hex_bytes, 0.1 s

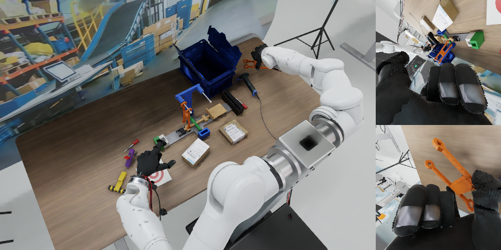R 415 1117 1118, -3 100 0, -6 -1 -100, 45, tips -23 -112 193, -19 -176 194, -19 -128 102, 4 -122 105, 16 -120 95. L -85 971 462, 84 33 43, -43 -8 90, 67, tips -39 94 196, -38 180 201, -21 118 118, -1 114 120, 10 115 110. Camera 1187, 0 85 53, 100 0 0

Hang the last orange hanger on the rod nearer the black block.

7F98227C67E07EC7E8AD580080080080080080080080080080080080080080080080080080080080080042B800800800800800800800800800800800800800800800
